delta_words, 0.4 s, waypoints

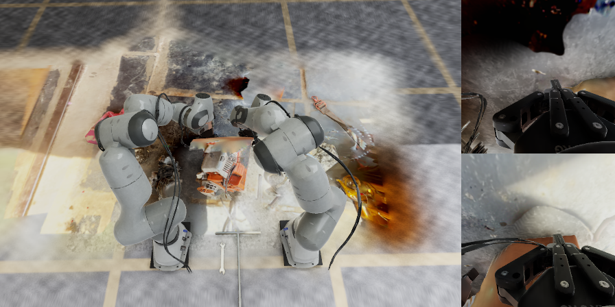R 76 1198 667, -20 96 -21, 87 7 -49, 0. L -137 1205 652, 0 95 -31, 99 3 11, 0. Camera 1232, -1 89 46, 100 1 0

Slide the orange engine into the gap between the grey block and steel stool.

R up 1 near 15 cw 1 L right 4 up 3 near 12 tipaway 0
